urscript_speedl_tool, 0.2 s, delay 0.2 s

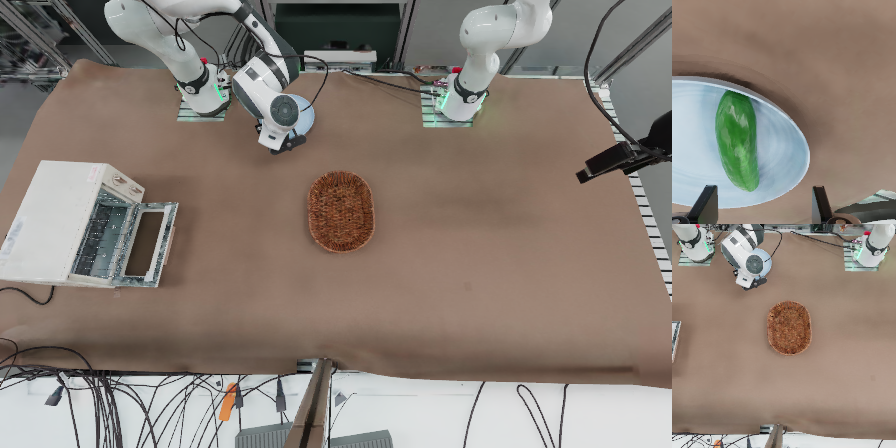R -223 796 643, -29 80 53, -89 -2 -46, 58. Camera 923, 0 95 32, 100 0 0

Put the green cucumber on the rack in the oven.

speedl(in_tool([-0.001, -0.004, 0.001, 0.00, 0.00, 0.00]), a=5)
rq_move(86)
